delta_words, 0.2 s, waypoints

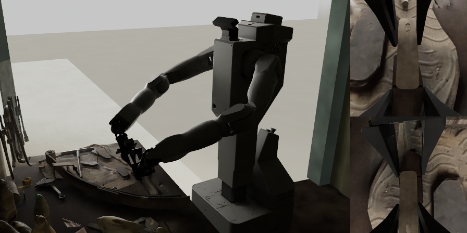R -208 835 1598, 41 73 -55, -87 13 -47, 21. L -176 862 1542, -33 72 61, 87 -1 49, 36. Base. Camera 876, 0 34 94, 100 0 0

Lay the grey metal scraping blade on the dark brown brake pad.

R right 1 up 1 near 1 tipaway 0 close 4 L right 2 down 2 tipaway 0 close 36
